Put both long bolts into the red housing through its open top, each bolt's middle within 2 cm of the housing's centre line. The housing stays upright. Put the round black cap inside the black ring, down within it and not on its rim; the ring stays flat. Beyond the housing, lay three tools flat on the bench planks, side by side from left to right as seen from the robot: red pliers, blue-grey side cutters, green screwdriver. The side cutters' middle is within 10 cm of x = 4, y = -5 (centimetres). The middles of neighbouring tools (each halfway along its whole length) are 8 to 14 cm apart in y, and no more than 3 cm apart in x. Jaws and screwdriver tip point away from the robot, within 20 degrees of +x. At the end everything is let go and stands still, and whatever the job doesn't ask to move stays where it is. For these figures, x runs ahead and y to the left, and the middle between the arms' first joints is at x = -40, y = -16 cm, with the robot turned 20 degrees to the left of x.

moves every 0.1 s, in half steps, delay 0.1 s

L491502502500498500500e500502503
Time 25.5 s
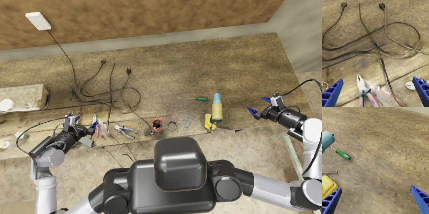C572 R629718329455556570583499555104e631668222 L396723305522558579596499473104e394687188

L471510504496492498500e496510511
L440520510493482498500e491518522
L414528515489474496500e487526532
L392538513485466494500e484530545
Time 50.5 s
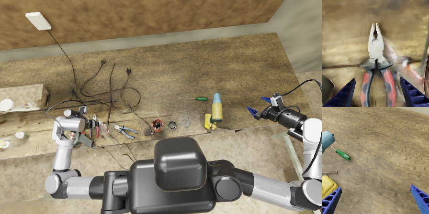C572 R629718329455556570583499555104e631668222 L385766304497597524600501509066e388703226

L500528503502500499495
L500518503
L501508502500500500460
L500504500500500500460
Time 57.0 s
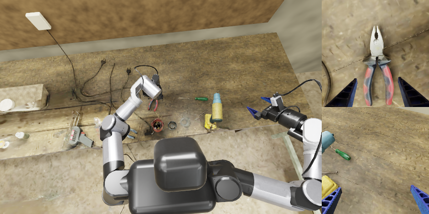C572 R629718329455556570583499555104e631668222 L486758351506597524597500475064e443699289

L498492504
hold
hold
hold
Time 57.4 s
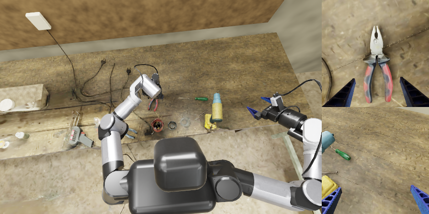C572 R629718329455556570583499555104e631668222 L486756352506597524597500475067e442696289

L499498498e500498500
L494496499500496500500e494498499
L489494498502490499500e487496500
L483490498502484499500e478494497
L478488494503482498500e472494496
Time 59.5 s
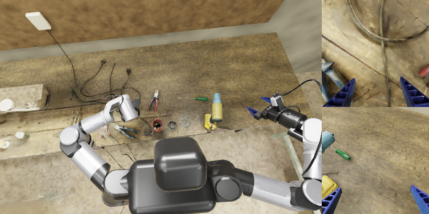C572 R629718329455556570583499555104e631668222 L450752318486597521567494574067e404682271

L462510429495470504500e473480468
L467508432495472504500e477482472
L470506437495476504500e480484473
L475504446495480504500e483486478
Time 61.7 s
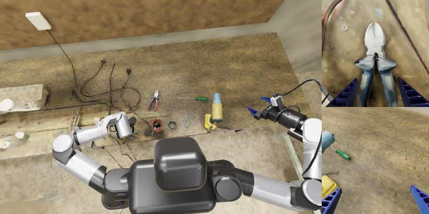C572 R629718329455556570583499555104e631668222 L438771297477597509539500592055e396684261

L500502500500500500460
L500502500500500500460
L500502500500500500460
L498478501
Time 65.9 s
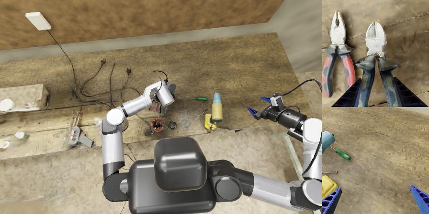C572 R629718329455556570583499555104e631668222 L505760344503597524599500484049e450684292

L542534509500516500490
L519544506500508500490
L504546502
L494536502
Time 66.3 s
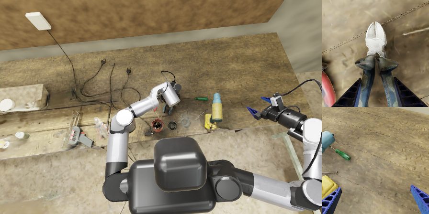C572 R629718329455556570583499555104e631668222 L512767345506597523597500474049e458688292

L499526498
L500512500500498500515
L500506500500498500515
L498500501500500500513
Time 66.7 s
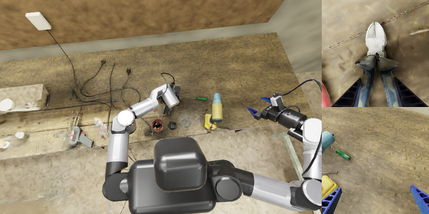C572 R629718329455556570583499555104e631668222 L512771345506597523597500475055e458690292

hold
hold
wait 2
L500478500
L500456500
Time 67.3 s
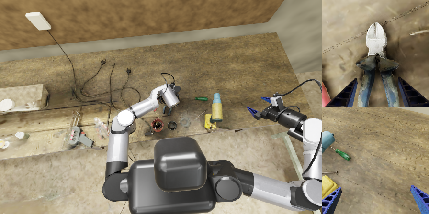C572 R629718329455556570583499555104e631668222 L511770345506597523597500475062e458689292

L501438502
L503434500
L503448500
L502466499
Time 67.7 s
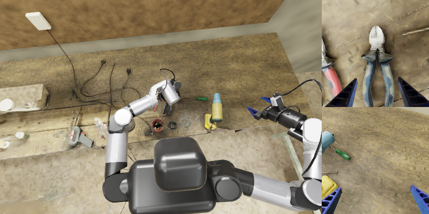C572 R629718329455556570583499555104e631668222 L512759345506597523597500475062e457684292

L499486498
L500494500
hold
hold
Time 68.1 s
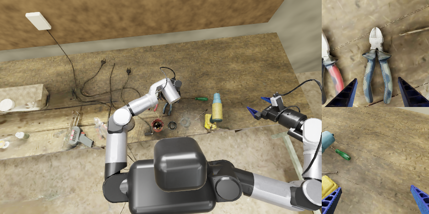C572 R629718329455556570583499555104e631668222 L512756345506597523597500475062e456682292

L476480511e488490501
L418432537500498503500e456468501
L354374559e422446496
L326342555e406434488
L340350533502498496500e412438479
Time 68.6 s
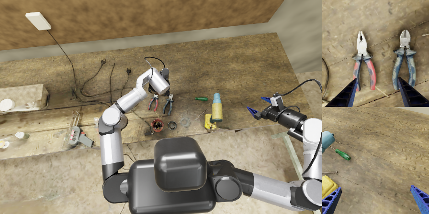C572 R629718329455556570583499555104e631668222 L491739352504597523597502474062e447675292

L396398511e440458483
L458458501e476482491
L496494498
hold
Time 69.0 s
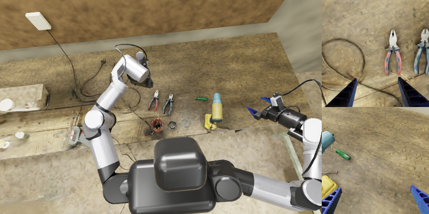C572 R629718329455556570583499555104e631668222 L473722355506597524597500475062e436668289

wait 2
R495498506503498500500e501502502
R480496520508496501500e502506506
R457490540517492502500e503512510
R432484556525488504500e505520516
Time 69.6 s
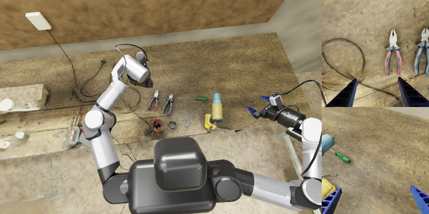C572 R627717332453552571582497556104e631669223 L473722355506597523597500475062e436668289

R414476569531486504500e505524524
R399470576534486505500e506526531
R386462578536486505500e505526536
R378458574536488505500e504526542
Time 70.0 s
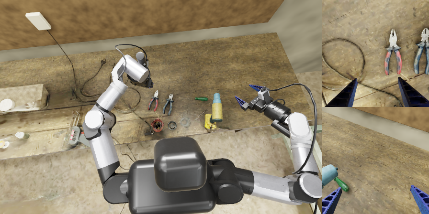C572 R610711346446534577578485561104e632673227 L473722355506597523597500475062e436668289

R374458569535492504500e502524546
R372462559531494502500e500520547
R373468548526496501500e498516551
R379478536520498497500e496512551
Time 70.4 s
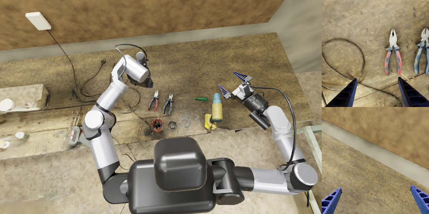C572 R585702360442513581575471559104e632678236 L473722355506597524597500475062e436668289

R385490524514498492500e494506549
R393504510508500487500e493500548
R403514500504500482500e492494546
R413524488499498478500e491490542
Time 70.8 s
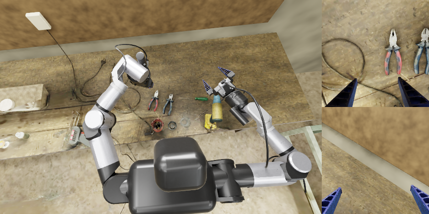C572 R564701365444510582573459555104e631679246 L473722355506597524597500475062e436668289

R428532481496498475500e491490534
R442536476495498476500e492490529
R454536475495498476500e494490525
R466532475494498479500e494490519
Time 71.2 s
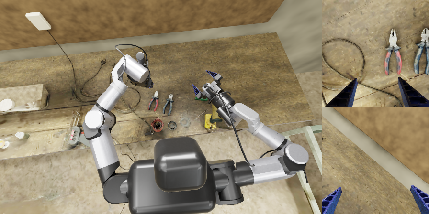C572 R551708362447521582565449556104e630677253 L473722355506597524597500475062e436668289

R476524478495498484500e495492514
R488514487497498490500e498494507
R494504495e500496503
hold
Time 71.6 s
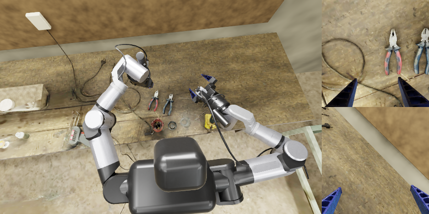C572 R547712358448529580559444558104e629676256 L473722355506597524597500475062e436668289

hold
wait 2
R503504500e500502500
R504514505498504497500e498508507
R506530508494506489500e495514516
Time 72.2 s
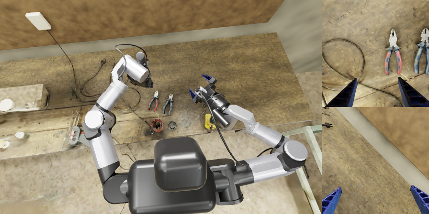C572 R547713359449530581559444558104e629676256 L473722355506597524597500475062e436668289

R504544509491506484500e491520524
R502558506486506478500e487522532
R495574496481502472500e480522543
R487586482478496464500e476520551
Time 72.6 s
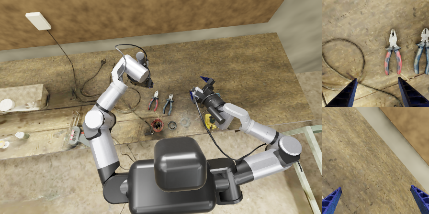C572 R549724360457543580553441561104e626680262 L473722355506597524597500475062e436668289

R483596468472488456500e468516557
R478598451469480448500e460508563
R483592438467472442500e455500566
R491584424466464438500e449492566
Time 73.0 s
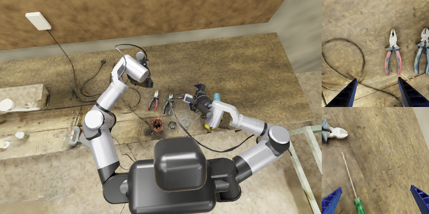C572 R546744351470571563524441577104e619682273 L473722355506597524597500475062e436668289

R506566418466458435500e447482562
R523550418467456432500e443476558
R536528425468456434500e444470552
R546510435472458439500e447468542
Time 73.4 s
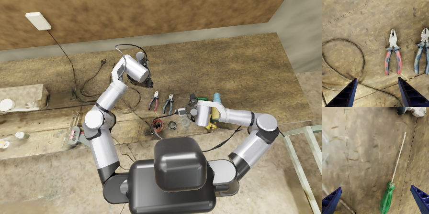C572 R549757333496593536474464590104e609679285 L473722355506597524597500475062e436668289

R550496450476464445500e452468533
R548488461480470453500e459472526
R536484475484478465500e469476518
R523488488490488480500e482486509
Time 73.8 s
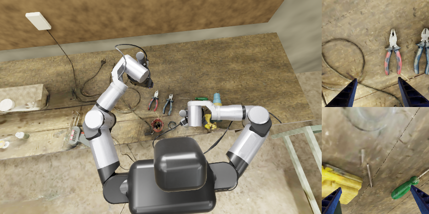C572 R559756323524595522444495583104e600673292 L473722355506597524597500475062e436668289

R508496497497496492500e492494503
hold
hold
hold
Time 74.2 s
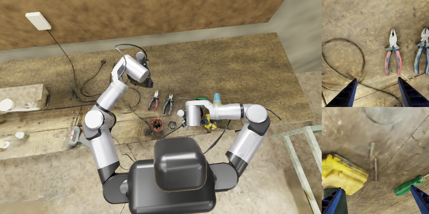C572 R561755322529594520441501581104e598672293 L473722355506597524597500475062e436668289

hold
R501514502500500500460
R502524503500500500460
R504522502500500500460
R503518500500500500460
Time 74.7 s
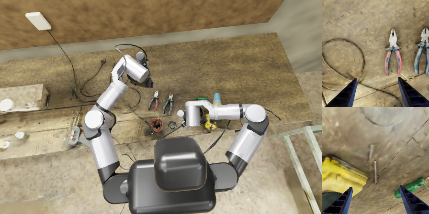C572 R562758322529593520441501581065e598673293 L473722355506597524597500475062e436668289

R503518500500500500467e496492501
R503518500500500500483e494490502
R504512505
R502512503
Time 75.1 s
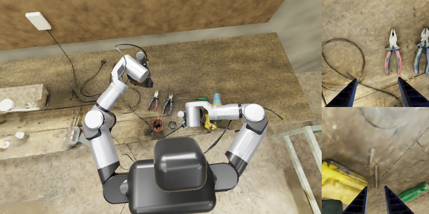C572 R562761322529594520441501581027e597672293 L473722355506597524597500475062e436668289

R501508502
R502510499
R501512502
R501512502
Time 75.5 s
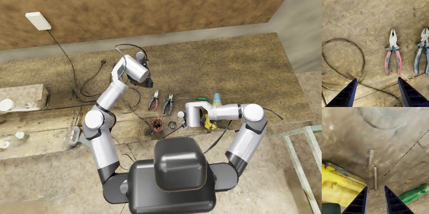C572 R562763323529593521441500581027e597673294 L473722355506597524597500475062e436668289

R500506500
hold
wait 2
R504520502500500500495
R505536504500500500495
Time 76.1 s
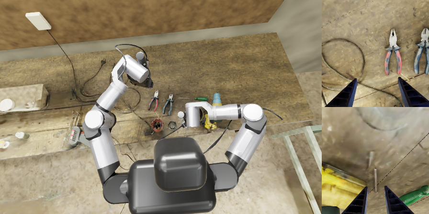C572 R563764323529593521441500581026e597674294 L473722355506597524597500475062e436668289

R508540501498502501490
R507536502500500500491
R504524502500500500494
R502514499
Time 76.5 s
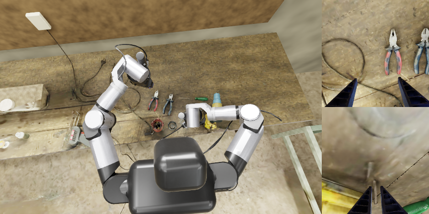C572 R564771324529594521441500581014e597677294 L473722355506597524597500475062e436668289

R501506502500500500493
R500504500500500500495
R502504499500500500495
R500504497500500500495
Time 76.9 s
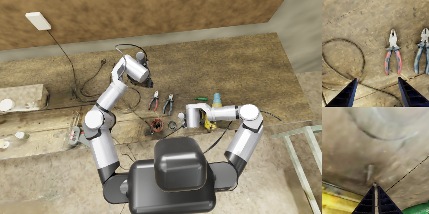C572 R564772324529593521441500581006e597678294 L473722355506597524597500475062e436668289

R500504497498500501495
R499504498
R499480498
R499458498
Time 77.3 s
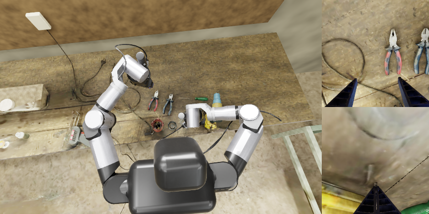C572 R564772324529594520441501581003e597677294 L473722355506597524597500475062e436668289

R498436504503500500505
R498432504
R498448504
R496464505
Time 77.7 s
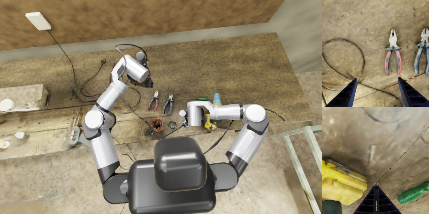C572 R564761324529594520442500581003e599672293 L473722355506597524597500475062e436668289

R498482501
R500492503
hold
hold
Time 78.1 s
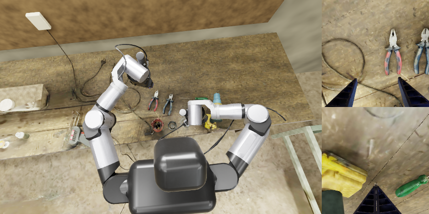C572 R564758324529594521442500581003e599670292 L473722355506597524597500475062e436668289

R486498498499502506500e500500500
R448498487496506521500e500502500
R395492474491514542500e502504499
R351476464487522560500e502506499
R318450457482526573500e504508499
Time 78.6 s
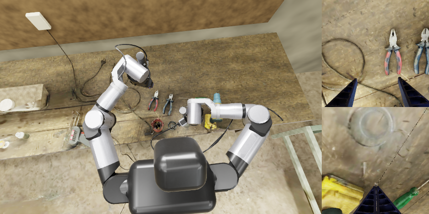C572 R549757320510598514449493586003e599671292 L473722355506597524597500475062e436668289

R301418451477528580500e506510498
R304382449474528582500e506510498
R320354450470526580500e508510497
R349340455470524573500e508508497
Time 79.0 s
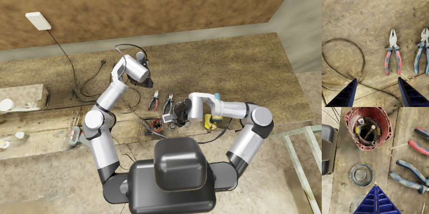C572 R509738308456590500474488596003e600672292 L473722355506597524597500475062e436668289

R384346465471520562500e506508498
R420372473476514548500e505506496
R456418485486508528500e503504498
R486466495496502511500e502502499
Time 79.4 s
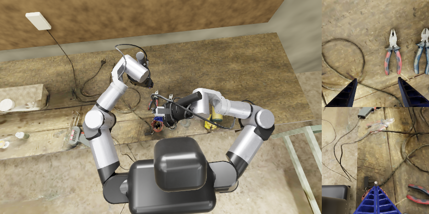C572 R488711301425565493490499599003e601673291 L473722355506597524597500475062e436668289

R496492498
hold
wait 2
R500518500
R501536502
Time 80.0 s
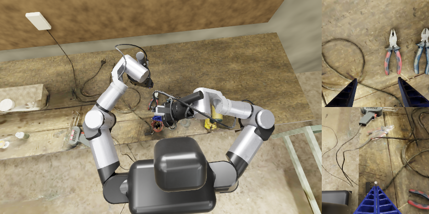C572 R487708301422563492490500600003e602674291 L473722355506597524597500475062e436668289

R503554498
R503556498
R505560496
R503560498
